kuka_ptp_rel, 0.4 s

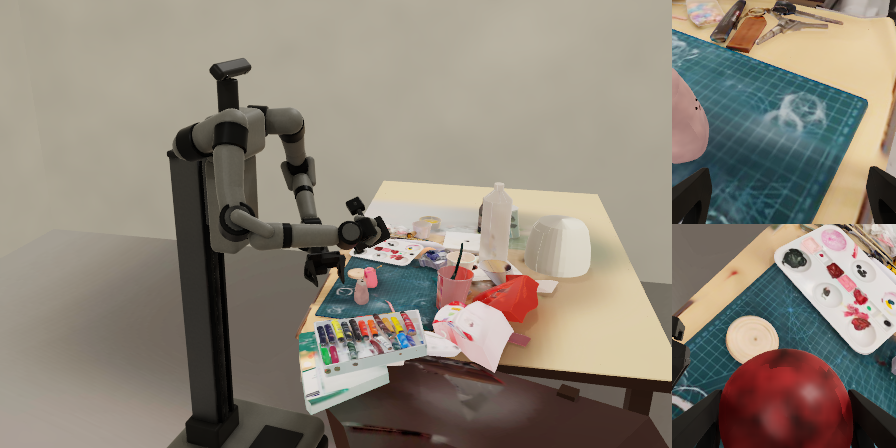R joints -22 32 -35 -96 0 -24 -79, 393 33 167, -33 77 -55, 75 57 35, 59. L joints 2 53 -58 -118 12 -3 4, 304 -34 50, 54 -76 -36, -82 -57 0, 76. Camera 892 -1666 861, -31 89 -34, 94 33 0

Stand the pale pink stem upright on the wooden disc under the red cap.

R: PTP_REL {A1 -3.31, A2 -3.86, A3 -1.96, A4 2.39, A5 -2.18, A6 5.13, A7 -2.57}
R: GRIP(53.6)
L: PTP_REL {A1 7.42, A2 -4.44, A3 4.42, A4 -2.38, A5 -0.90, A6 4.20, A7 11.67}
L: GRIP(72.1)
